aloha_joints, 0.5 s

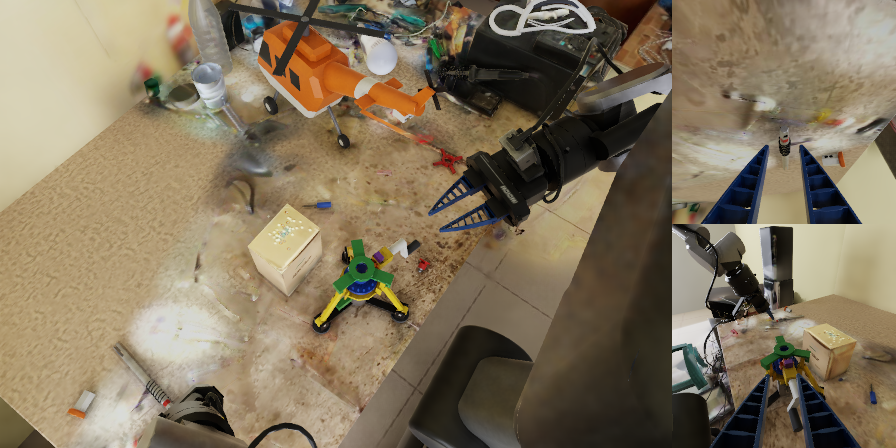R joints 32 -62 23 -120 23 -30 -47, 197 -122 200, 48 84 -27, 87 -50 0, 26. L joints -30 65 -65 -103 -163 -45 23, 391 314 45, 49 4 -87, 10 99 10, 30. Camera 156 215 733, 27 -40 -88, -82 -57 0
[-0.530, 1.131, -1.137, -1.792, -2.844, -0.792, 0.403, 0.29, 0.552, -1.091, 0.397, -2.089, 0.406, -0.531, -0.828, 0.26]

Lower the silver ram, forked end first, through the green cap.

[-0.560, 1.063, -1.156, -1.701, -2.846, -0.797, 0.438, 0.28, 0.550, -1.090, 0.396, -2.092, 0.405, -0.532, -0.828, 0.27]
